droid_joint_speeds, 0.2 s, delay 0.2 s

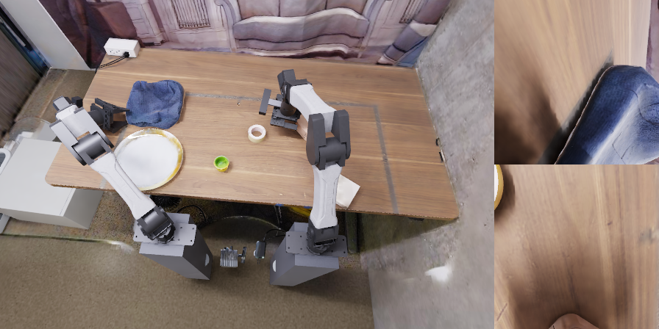R joints 15 124 100 -49 5 -66, 467 -180 46, 30 0 -95, 94 -16 30, 74. L joints 47 138 102 -32 54 -29, 436 490 34, 75 -40 -53, 48 -24 84, 56. Camera -196 -18 897, 47 1 -88, 7 -100 2

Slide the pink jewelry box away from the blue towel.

[0.00, 0.00, -0.02, 0.01, 0.00, 0.00, 0.00, 0.04, 0.04, -0.14, 0.18, 0.11, 0.00, 1.00]
